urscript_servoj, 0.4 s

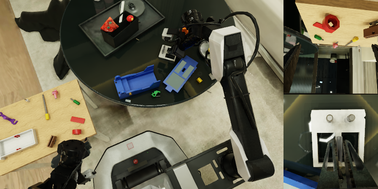R joints -9 161 -131 43 24 -55, 545 -353 27, 32 37 -87, 76 -66 0, 9. L joints -40 114 -25 -31 25 140, 290 182 88, 62 4 -78, -12 99 -5, 98. Camera 157 -33 742, 31 -13 -94, -39 -92 0
servoj([-0.1626, 2.8171, -2.2909, 0.7456, 0.4237, -0.9525]) # right
rq_move(233) # right
servoj([-0.6999, 1.9970, -0.4374, -0.5468, 0.4395, 2.4471]) # left
rq_move(7) # left

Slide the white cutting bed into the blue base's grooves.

servoj([-0.1211, 2.5920, -1.9701, 0.8820, 0.5015, -1.4631]) # right
rq_move(255) # right
rq_move(4) # left
